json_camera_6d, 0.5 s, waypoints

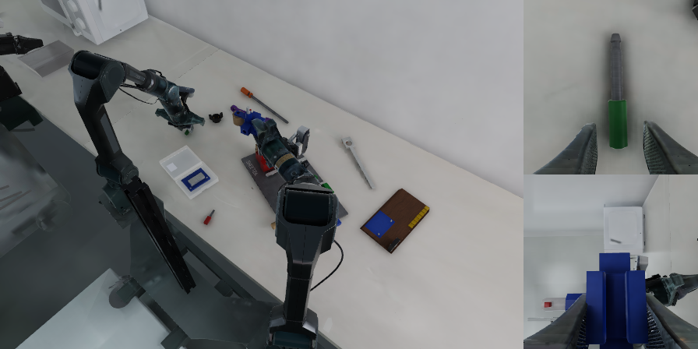R -11 -125 932, -51 -69 51, 1 59 81, 34. L -261 -163 1195, 8 37 93, 96 22 -17, 33. Camera 907, 0 -58 -81
{"right": {"position": [-0.011, -0.125, 0.932], "rotation": [0.862, -0.413, 0.292, 0.010, 0.591, 0.806], "gripper": 0.034}, "left": {"position": [-0.261, -0.163, 1.195], "rotation": [0.267, -0.903, 0.336, 0.961, 0.220, -0.169], "gripper": 0.033}}

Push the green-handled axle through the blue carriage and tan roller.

{"right": {"position": [-0.011, -0.125, 0.932], "rotation": [0.862, -0.413, 0.293, 0.010, 0.591, 0.806], "gripper": 0.000}, "left": {"position": [-0.260, -0.156, 1.210], "rotation": [0.253, -0.906, 0.339, 0.964, 0.207, -0.166], "gripper": 0.033}}
